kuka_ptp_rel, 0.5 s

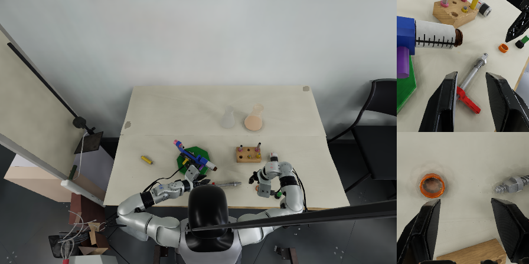R joints -50 -79 40 22 -14 -80 68, 228 -234 61, -3 24 -97, 17 96 23, 49. L joints -49 74 -53 -42 -98 20 15, 240 -3 117, 38 -83 -41, -77 -53 35, 27. Camera -96 17 1053, 53 1 -85, -3 -100 -3

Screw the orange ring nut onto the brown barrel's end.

R: PTP_REL {A1 2.80, A2 -1.05, A3 -3.67, A4 -5.97, A5 -6.35, A6 -0.05, A7 0.90}
R: GRIP(49.1)
L: GRIP(27.8)
